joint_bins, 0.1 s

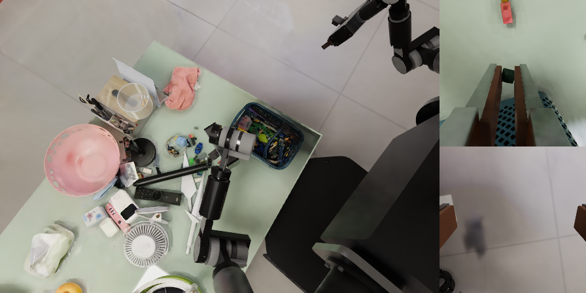R joints 122 -65 -85 -116 31 131 11, 407 -479 158, 28 1 -96, -2 -100 -2, 74. L joints -117 -102 148 -92 -24 110 -140, 431 89 69, -4 -13 -99, 95 -31 0, 7. Camera 268 311 1146, 18 -20 -96, -76 -66 0

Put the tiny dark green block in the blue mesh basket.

128 128 128 128 128 128 128 255 122 127 128 124 122 135 135 7
